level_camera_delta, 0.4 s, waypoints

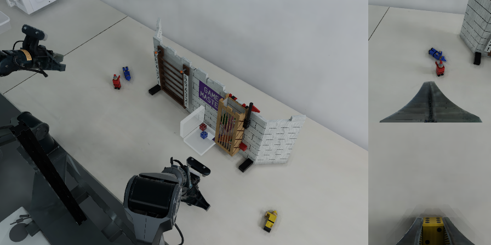R 10 996 462, 16 97 20, 77 0 -64, 19. L -407 721 816, 39 58 72, 88 1 -48, 0. Camera 1010, -1 79 61, 100 1 0

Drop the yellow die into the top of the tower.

R503468503501500499481 L500500500500500500500
